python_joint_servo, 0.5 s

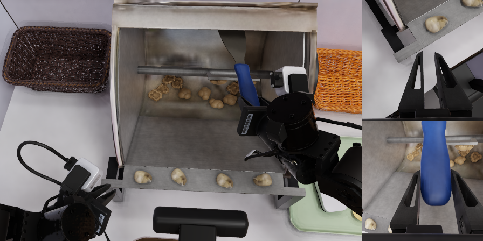R joints 52 95 -116 53 -25 33, 295 -87 333, 80 33 -51, 21 -94 -28, 31. L joints -81 67 -75 61 35 -42, 131 171 229, 59 -39 -71, -49 -87 8, 13. Camera -13 20 874, 43 3 -90, 7 -100 0
right.servo_j([0.907, 1.664, -2.023, 0.917, -0.441, 0.579])
right.gripper.move(0.031)
left.servo_j([-1.416, 1.162, -1.309, 1.071, 0.603, -0.726])
left.gripper.move(0.013)

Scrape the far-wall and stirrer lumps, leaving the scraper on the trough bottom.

right.servo_j([0.913, 1.830, -2.297, 1.014, -0.432, 0.578])
right.gripper.move(0.000)
left.gripper.move(0.012)
